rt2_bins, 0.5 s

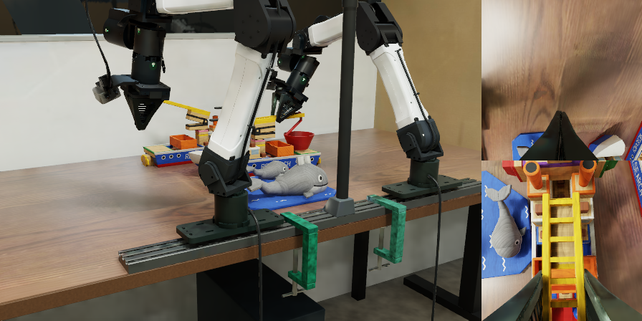R 417 -111 150, 4 54 -84, 99 -10 -2, 32. L 200 353 206, 18 9 -98, 98 11 19, 0. Camera -784 651 379, 86 -46 -24, -47 -88 0

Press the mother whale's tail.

0 129 126 128 128 128 127 179 128 128 128 128 128 128 255
